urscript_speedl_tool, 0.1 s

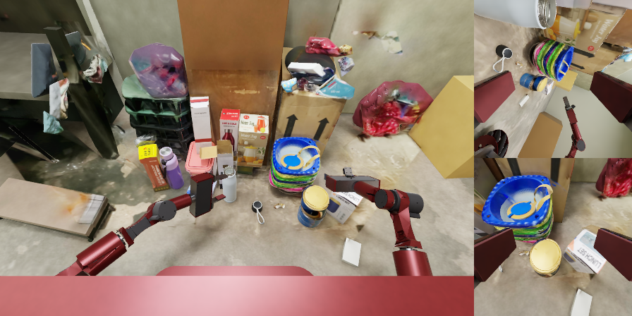R 419 754 539, 0 67 74, 100 0 1, 92. L -54 790 515, 73 37 58, 11 -90 43, 92. Base. Camera 1123, 0 76 65, 100 -1 0

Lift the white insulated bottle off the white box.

speedl(in_tool([0.000, 0.000, 0.000, 0.00, 0.00, 0.00]), a=5) # right
rq_move(3) # right
speedl(in_tool([-0.063, 0.000, 0.105, -0.10, -0.08, -1.22]), a=5) # left
rq_move(1) # left
set_base([0.000, 0.000, 0.00])
